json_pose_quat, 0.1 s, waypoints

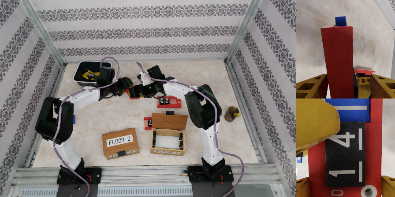R 391 49 100, 10 80 -59, 46 -57 -68, 70. L 436 85 119, 54 -55 -64, 18 -67 72, 44. Camera -167 -41 893, 56 2 -83, -1 -100 -3
{"right": {"position": [0.391, 0.049, 0.100], "rotation": [0.425, -0.873, -0.189, -0.150], "gripper": 0.070}, "left": {"position": [0.436, 0.085, 0.119], "rotation": [0.358, 0.885, 0.192, 0.227], "gripper": 0.044}}

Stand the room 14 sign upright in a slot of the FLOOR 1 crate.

{"right": {"position": [0.405, 0.036, 0.096], "rotation": [0.404, -0.883, -0.170, -0.171], "gripper": 0.059}, "left": {"position": [0.436, 0.089, 0.123], "rotation": [0.362, 0.883, 0.193, 0.229]}}
